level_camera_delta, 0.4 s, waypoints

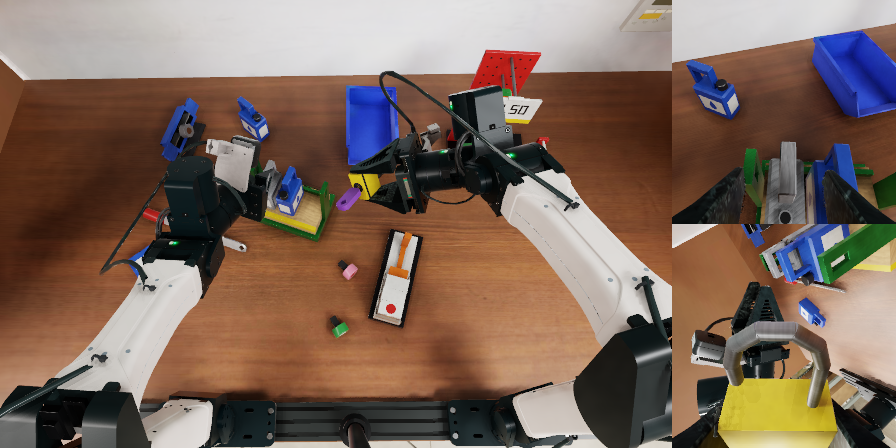R 38 553 293, -90 43 9, 32 78 -53, 44. L -143 620 349, 30 50 81, 94 -2 -34, 43. Camera 790, -1 93 37, 100 1 0

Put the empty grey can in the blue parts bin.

R500500500500500500487 L502502499501502501499
